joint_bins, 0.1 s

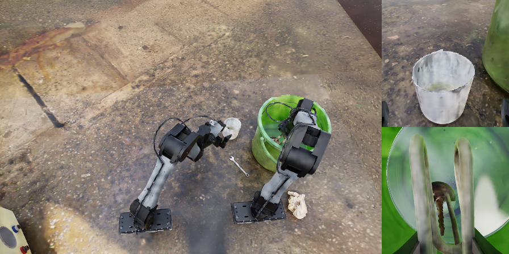R joints -32 104 65 -36 0 27, 319 -432 222, 23 -14 -96, -85 -51 -13, 34. L joints -39 145 65 60 13 3, 415 -151 144, 58 -75 -33, -78 -62 3, 98. Camera -161 39 1161, 51 -2 -86, -8 -100 -2

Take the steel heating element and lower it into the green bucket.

128 129 127 130 128 127 63 128 128 128 128 129 128 255
